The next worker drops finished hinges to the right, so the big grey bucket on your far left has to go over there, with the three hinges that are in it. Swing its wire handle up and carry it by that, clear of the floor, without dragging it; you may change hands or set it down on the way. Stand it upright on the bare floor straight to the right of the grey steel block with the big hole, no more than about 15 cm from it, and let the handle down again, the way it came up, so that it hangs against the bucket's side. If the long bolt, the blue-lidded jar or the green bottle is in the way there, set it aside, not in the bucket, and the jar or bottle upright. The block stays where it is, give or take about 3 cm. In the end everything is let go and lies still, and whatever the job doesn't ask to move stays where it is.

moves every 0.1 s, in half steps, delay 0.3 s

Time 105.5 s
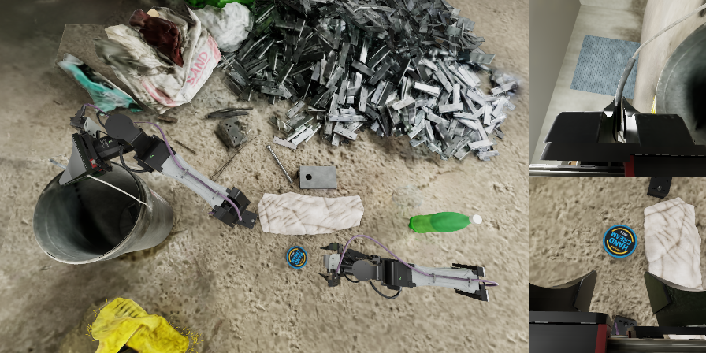C575 R557731229419558510512500599087 L382635285413487453484599503006

L481494530478516494495
L484494531478516496495
L484494531478516496495
L484494531478516496495
L484494531480514495495
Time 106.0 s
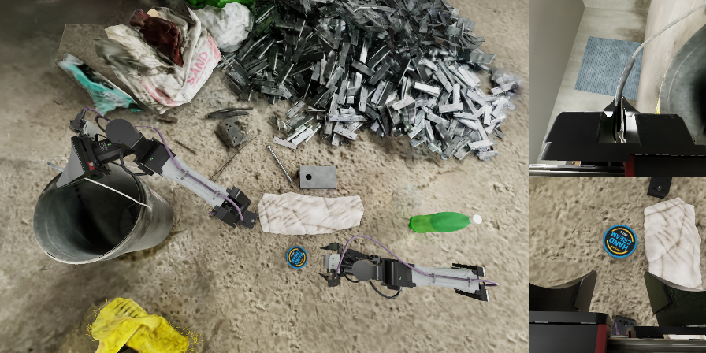C575 R557731229419558510512500599087 L381635283413485453483599498006

L483496530482514495495
L483496530484514494495
L486496523486510494495
L490498515490506494495
L494500510493502496495
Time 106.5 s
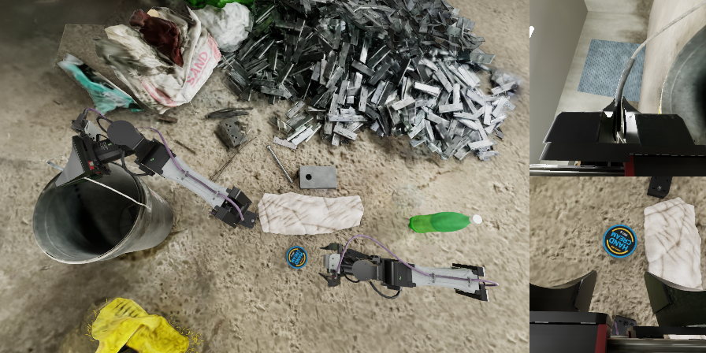C575 R557731229419558510512500599087 L381634284412483456483598495006

L497500505
hold
hold
hold
hold
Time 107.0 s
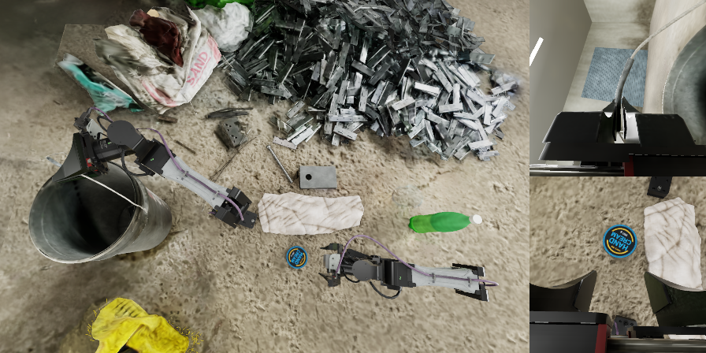C575 R557731229419558510512500599087 L379634286410482461484598491007

L505486495504500505494
L509470487508500512494
L506448467505500517494
L505426449503500524494
L500404425496500532494
L504388408494498537494
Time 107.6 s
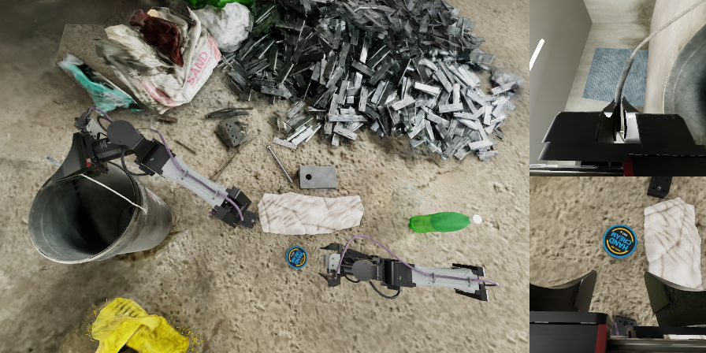C575 R557731229419558510512500599087 L379634286410482461484598490007

L509372398489498544494
L523376427496502545494
L536360426494502552494
L551362444500502552495
L559368451504500553494
